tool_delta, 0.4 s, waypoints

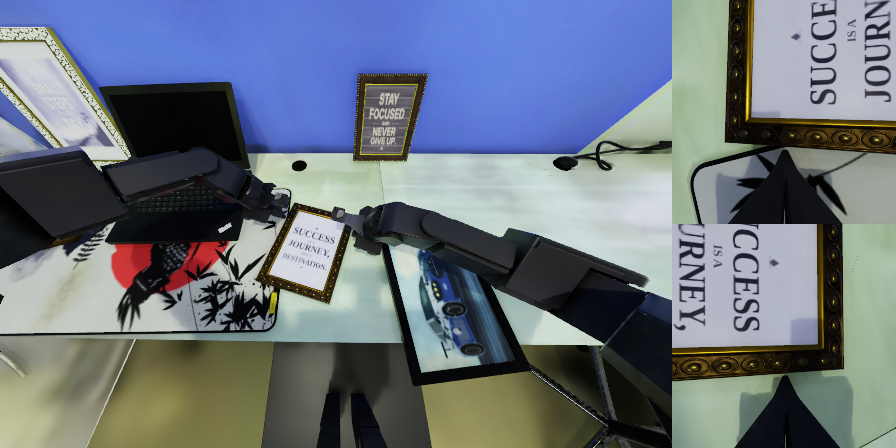R 48 481 244, -37 88 29, 30 -18 94, 0. L -159 478 305, 46 89 4, -28 19 -94, 0. Base. Camera 495, -1 86 50, 100 1 0

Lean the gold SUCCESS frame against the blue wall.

R509496501502500499500 L508499502501497499500 B500500500
